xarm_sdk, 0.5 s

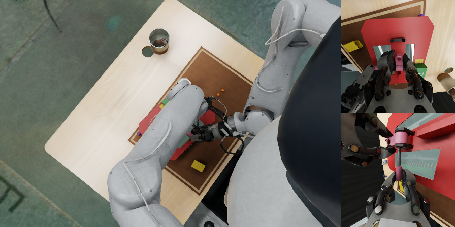R 217 -18 89, 55 63 -55, -7 -62 -78, 15. L 303 4 99, 5 26 -96, 98 -18 0, 20. Camera 224 105 1109, 10 -14 -98, -80 -60 0
right.set_servo_cartesian([217.2, -18.3, 89.1, -124.9, -17.2, -29.3])
right.set_gripper_position(107)
left.set_servo_cartesian([302.9, 3.9, 99.0, 179.8, -15.4, 79.7])
left.set_gripper_position(139)

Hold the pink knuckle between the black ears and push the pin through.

right.set_servo_cartesian([217.1, -22.3, 86.8, -125.2, -16.9, -28.5])
right.set_gripper_position(0)
left.set_servo_cartesian([302.2, 1.6, 99.1, 179.8, -15.3, 79.8])
left.set_gripper_position(0)
